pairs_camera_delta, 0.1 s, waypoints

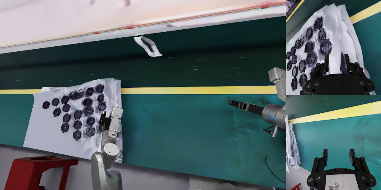R 344 33 707, -20 -15 97, 95 21 23, 46. L -164 97 954, -14 -53 83, 92 25 31, 32. Camera 945, -38 -33 -87

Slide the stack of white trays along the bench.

R: position x=-7 y=+2 z=+0 rotation rx=-0.6 ry=-0.6 rz=-0.1 grip=-1 | L: position x=-1 y=+4 z=+0 rotation rx=+0.0 ry=-0.1 rz=+0.0 grip=-1
